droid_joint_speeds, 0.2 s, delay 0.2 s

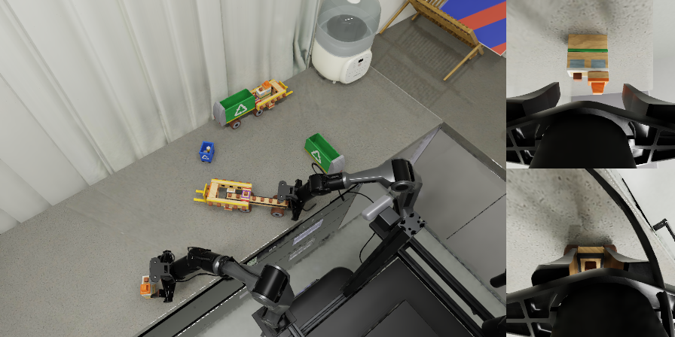R joints 52 104 -76 -9 45 13, 277 21 57, 26 28 -92, -72 70 0, 31. L joints 27 89 -52 64 33 -85, 295 577 102, 37 69 -62, -88 47 0, 83. Camera -135 486 1302, 43 -30 -85, -58 -81 0

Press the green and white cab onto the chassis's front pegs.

[0.00, 0.00, 0.00, 0.00, 0.00, 0.00, 1.00, 0.09, 0.17, 0.01, 0.35, -0.13, -0.33, 0.02]
